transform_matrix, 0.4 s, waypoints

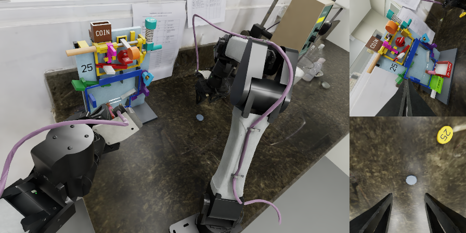R 373 -421 95, 8 3 -100, -7 -100 -4, 50. L 286 -36 244, 89 -43 -11, -33 -48 -81, 0. Camera -34 6 597, 54 -41 -74, -41 -89 20
right matrix: 0.994 -0.068 0.080 0.373 -0.071 -0.997 0.034 -0.421 0.077 -0.039 -0.996 0.095; gripper: 0.050
left matrix: -0.298 -0.332 0.895 0.286 -0.767 -0.476 -0.432 -0.036 0.569 -0.814 -0.113 0.244; gripper: 0.000

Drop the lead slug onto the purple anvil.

right matrix: 0.998 -0.058 0.020 0.364 -0.058 -0.998 0.008 -0.426 0.019 -0.009 -1.000 0.071; gripper: 0.051
left matrix: -0.297 -0.334 0.895 0.286 -0.766 -0.476 -0.432 -0.037 0.570 -0.813 -0.114 0.244
